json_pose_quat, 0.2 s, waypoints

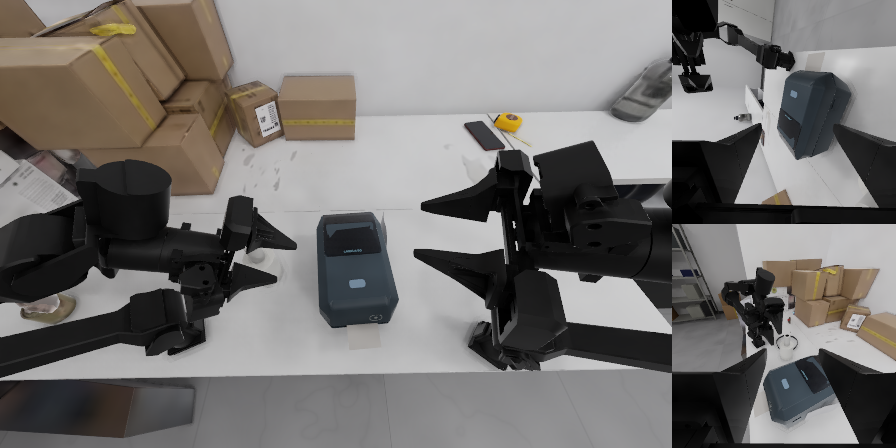R 58 -103 325, 27 92 -29, 96 -28 0, 60. L 71 87 208, 14 -86 -50, -22 46 -86, 86. Camera -86 -12 532, 58 3 -81, 4 -100 -1
{"right": {"position": [0.058, -0.103, 0.325], "rotation": [0.357, -0.643, -0.483, -0.475], "gripper": 0.060}, "left": {"position": [0.071, 0.087, 0.208], "rotation": [0.003, -0.131, 0.855, -0.501], "gripper": 0.086}}

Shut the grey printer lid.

{"done": true}
